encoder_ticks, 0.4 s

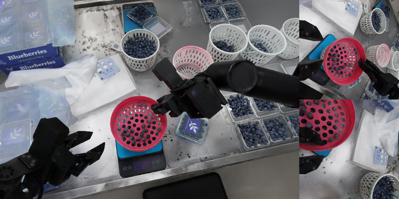R joints -51 -8 68 -94 -105 51 -70, 389 157 190, 36 30 -88, 56 -83 -6, 23. L joints -14 126 -67 -127 64 -19 -20, 281 370 271, 41 -49 -77, -77 -64 0, 44. Camera 135 249 826, 40 -10 -91, -21 -98 1
1471,1955,2818,979,849,2626,1253,23,1885,3485,1290,607,2780,1833,1822,44

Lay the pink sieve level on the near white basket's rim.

1438,1924,2843,922,788,2587,1218,29,1885,3485,1290,607,2780,1833,1822,44
